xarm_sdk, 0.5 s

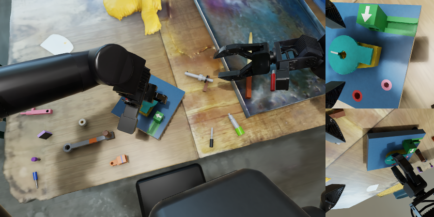R 448 -225 169, 33 82 -47, 49 28 82, 77. L 431 25 75, 22 -14 -96, 53 85 0, 94. Camera 170 38 709, 31 -8 -95, -25 -97 0
right.set_servo_cartesian([447.8, -224.9, 169.4, 119.9, -18.1, 147.7])
right.set_gripper_position(632)
left.set_servo_cartesian([431.3, 24.5, 75.4, -180.0, 15.2, 147.8])
left.set_gripper_position(772)

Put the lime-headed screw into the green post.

right.set_servo_cartesian([447.9, -225.0, 169.5, 119.9, -18.1, 147.8])
right.set_gripper_position(637)
left.set_servo_cartesian([431.2, 24.1, 90.1, -179.9, 15.2, 147.9])
left.set_gripper_position(767)
